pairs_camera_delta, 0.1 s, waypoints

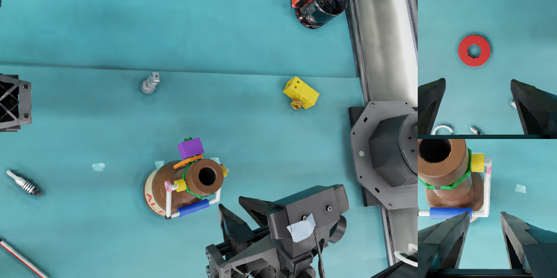R 33 89 612, -48 -48 73, 88 -26 40, 25. L -284 -40 541, -35 -5 94, 94 0 35, 56. Camera 696, 37 -21 -90

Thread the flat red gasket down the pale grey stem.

R: position x=+1 y=+0 z=+0 rotation rx=-0.8 ry=-0.2 rz=+0.0 grip=+1 | L: position x=-31 y=+13 z=+54 rotation rx=-0.3 ry=-1.6 rz=-0.3 grip=+1
